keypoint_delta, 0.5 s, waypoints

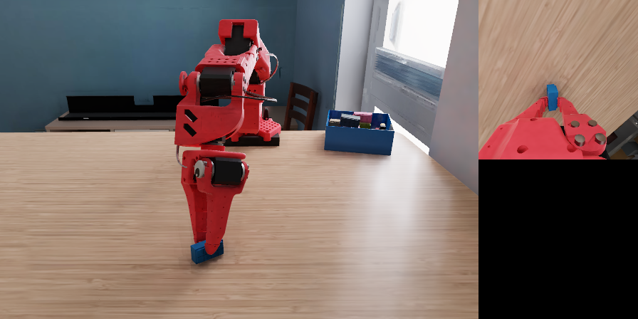R -29 217 316, -6 91 -41, 56 -31 -77, 12. Camera 238, 0 38 92, 100 0 0

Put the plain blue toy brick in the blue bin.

R544447512516495489507503511
